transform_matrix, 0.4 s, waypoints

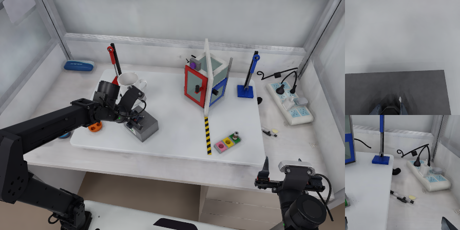R 243 -293 102, 100 2 -9, 3 -99 10, 88. L 359 192 71, 55 -38 -75, -57 -82 0, 17. Camera -110 -37 710, 61 13 -78, 18 -98 -2
right matrix: 0.089 0.026 0.996 0.243 0.102 -0.995 0.017 -0.293 0.991 0.100 -0.092 0.102; gripper: 0.088
left matrix: 0.615 -0.569 0.547 0.359 -0.423 -0.823 -0.380 0.192 0.666 0.002 -0.746 0.071; gripper: 0.017

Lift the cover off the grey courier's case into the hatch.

right matrix: 0.089 0.026 0.996 0.243 0.102 -0.995 0.017 -0.293 0.991 0.100 -0.091 0.102
left matrix: 0.612 -0.575 0.544 0.357 -0.428 -0.818 -0.384 0.191 0.665 0.002 -0.747 0.123; gripper: 0.000
